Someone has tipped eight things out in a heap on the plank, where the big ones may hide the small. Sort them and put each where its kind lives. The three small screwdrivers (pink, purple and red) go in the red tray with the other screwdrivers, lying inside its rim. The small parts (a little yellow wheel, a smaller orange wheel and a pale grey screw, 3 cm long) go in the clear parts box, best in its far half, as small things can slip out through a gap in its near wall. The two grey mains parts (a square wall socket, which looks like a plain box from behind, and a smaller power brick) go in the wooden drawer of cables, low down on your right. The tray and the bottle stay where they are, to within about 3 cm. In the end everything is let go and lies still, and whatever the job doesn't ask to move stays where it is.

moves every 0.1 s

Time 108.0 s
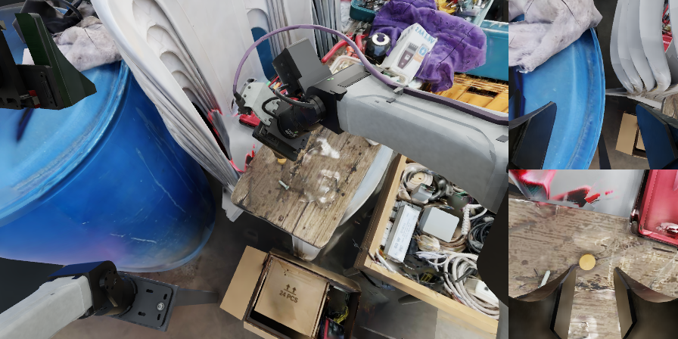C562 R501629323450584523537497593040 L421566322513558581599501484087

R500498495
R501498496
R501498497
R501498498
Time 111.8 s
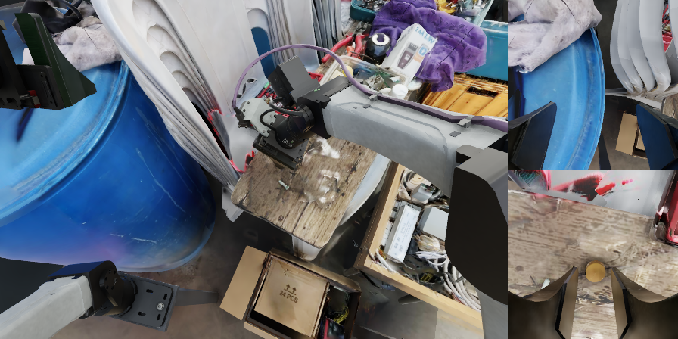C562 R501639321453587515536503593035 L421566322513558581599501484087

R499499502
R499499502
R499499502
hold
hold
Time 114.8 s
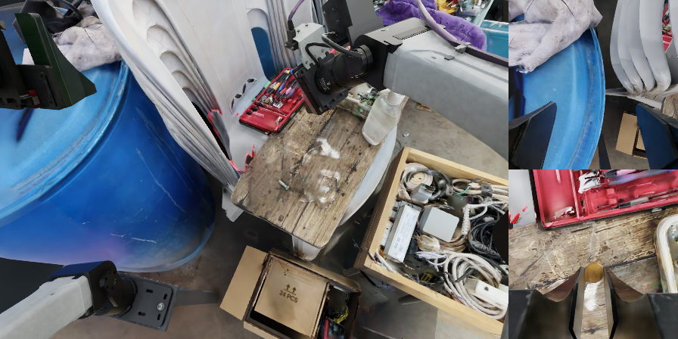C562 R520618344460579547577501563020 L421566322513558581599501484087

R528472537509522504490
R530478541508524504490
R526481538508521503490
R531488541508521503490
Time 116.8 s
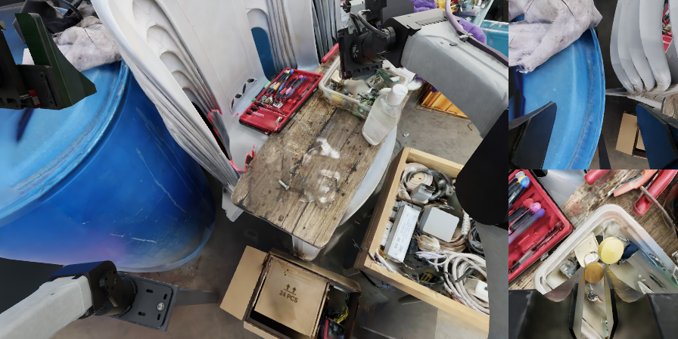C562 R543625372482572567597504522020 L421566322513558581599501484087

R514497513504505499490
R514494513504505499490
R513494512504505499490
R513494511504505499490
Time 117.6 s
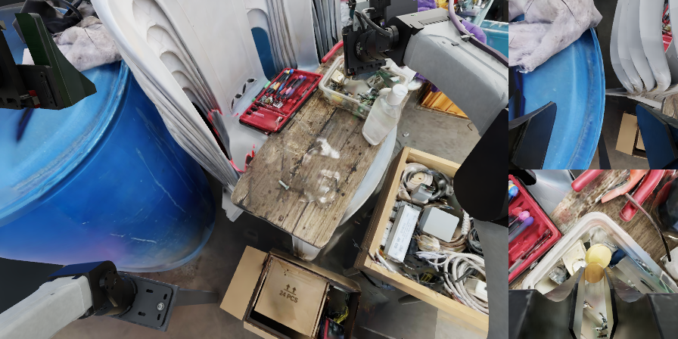C562 R547625375485571569598502519020 L421566322513558581599501484087

R502497503
R499497502
R497497502
R497499500
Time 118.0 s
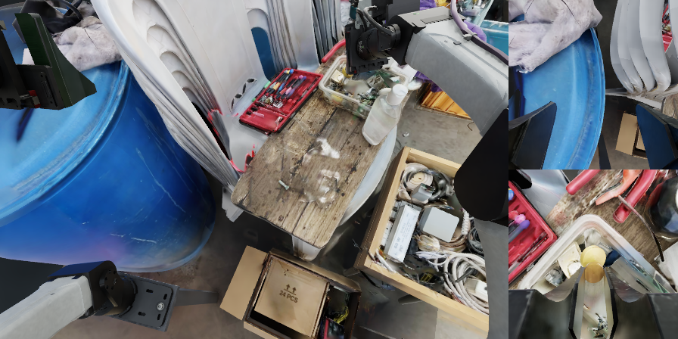C562 R548624375486570570598502518020 L421566322513558581599501484087

R497500500
R498501500
R498501499
hold
R499501499500500500514
R500501499500500500512
R500501499500500500511
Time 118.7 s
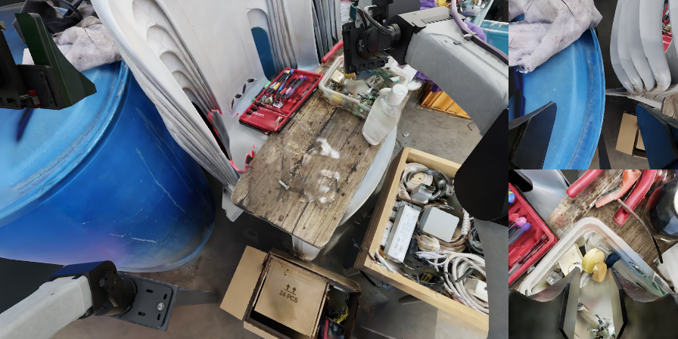C562 R547623376486570570598502518031 L421566322513558581599501484087

R500502498
R500502498
R501502497
hold
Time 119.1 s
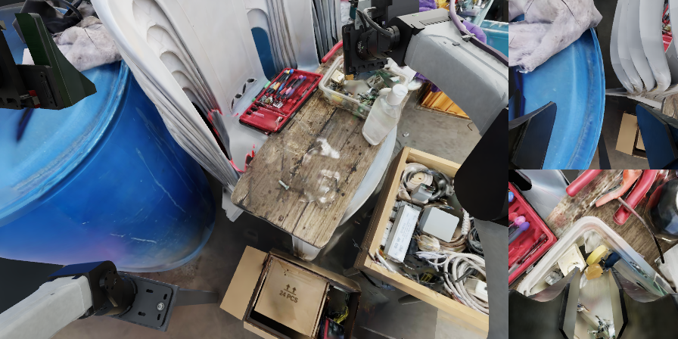C562 R547625376486570570598502518031 L421566322513558581599501484087

hold
R496485498501499501500
R494474496502499501500
R483463488503497501500
R472453480503494501500
R462449472503492501500
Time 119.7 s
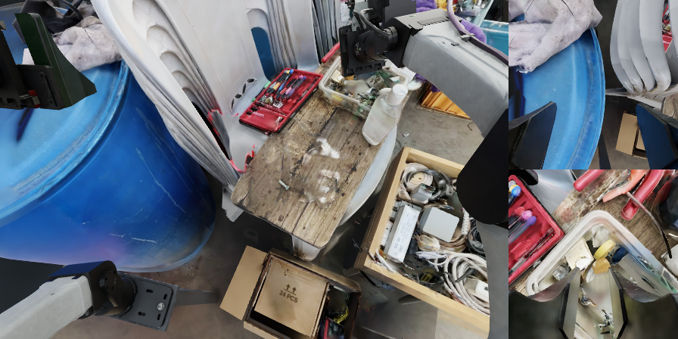C562 R544622373485570569598502520031 L421566322513558581599501484087

R458448470503491501500
R461456469502492501500
R466468468501492500500
R469477464500492500500
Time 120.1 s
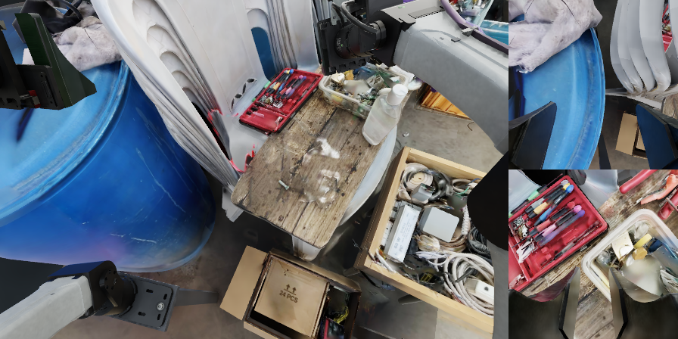C562 R531613365478569569596502529031 L421566322513558581599501484087

R470478464500492500500
R469475465503491501500
R469471466505490502500
R471471466506490502500
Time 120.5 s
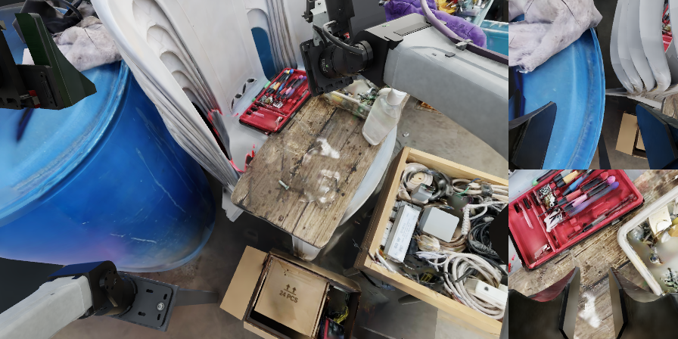C562 R522614352473572564593502537031 L421566322513558581599501484087

R472473466507489503500
R473478465507489503500
R474482464507488503500
R474483465507488503500
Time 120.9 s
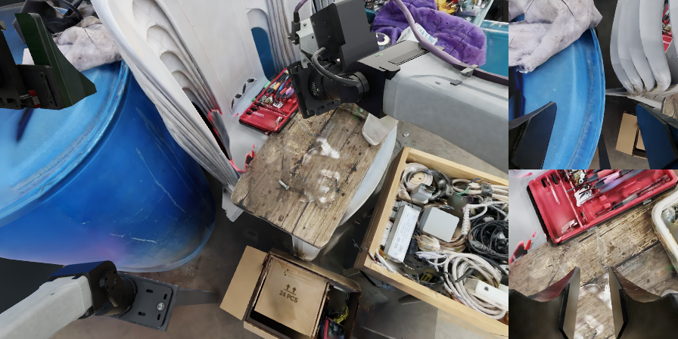C562 R516614339468572562590502544031 L421566322513558581599501484087

R475484465507487503500
R475485464507487504500
R476487464507487504500
R476490463507487504500
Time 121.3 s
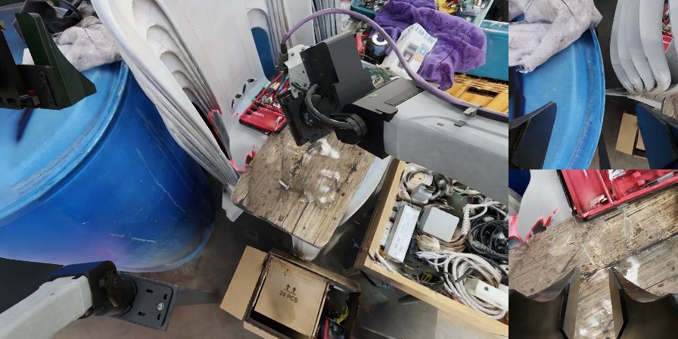C562 R511617326463571559586501552031 L421566322513558581599501484087

R477491464507487504500
R478495465507488504500
R479496468506489504500
R481495474506490505500
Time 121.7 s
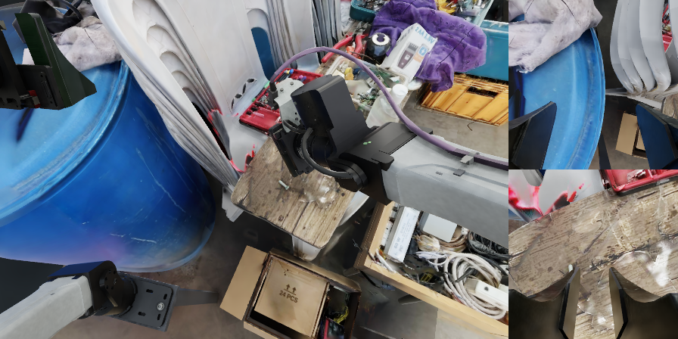C562 R506622313458571556581501559031 L421566322513558581599501484087

R484496482505492504500
R486496487504493503500
R487496490503494503500
R489496491503494502500
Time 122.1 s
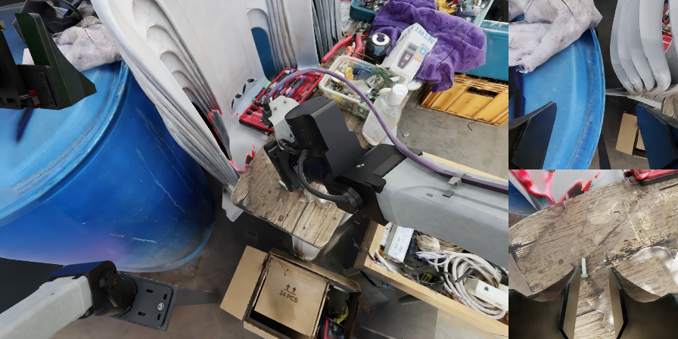C562 R504626309455571555578501562031 L421566322513558581599501484087

R491495494503495502500
R493495496502496502500
R493496498501496501500
R493499497500496501500
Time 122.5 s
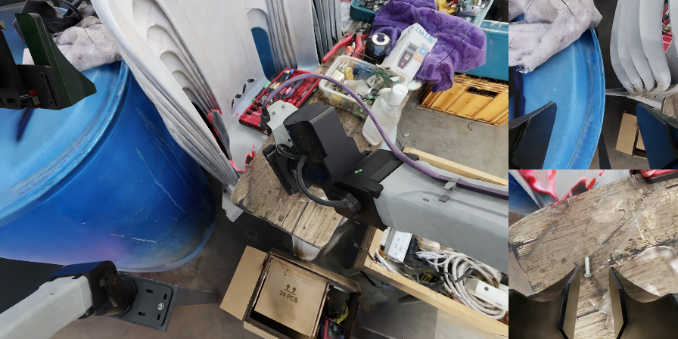C562 R503627308455570555578501563031 L421566322513558581599501484087

R493502496500496500500
R493505496499496500500
R494507496499496499500
R495507496499496500500
R495506496499496500500
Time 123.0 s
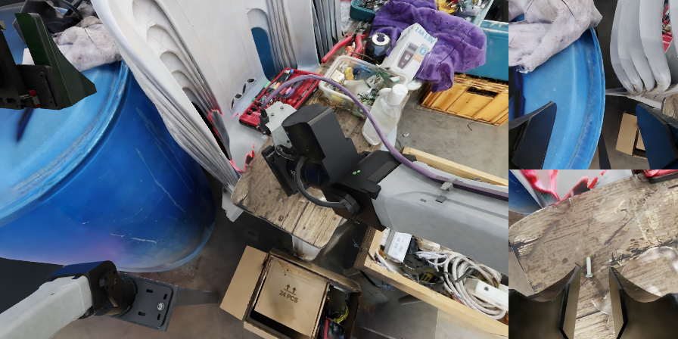C562 R503627308455571554578501563031 L421566322513558581599501484087

R495505496499496500500
R495504497499496500500
R495504497499496500500
R495504497499496500500
R495503497499497500500
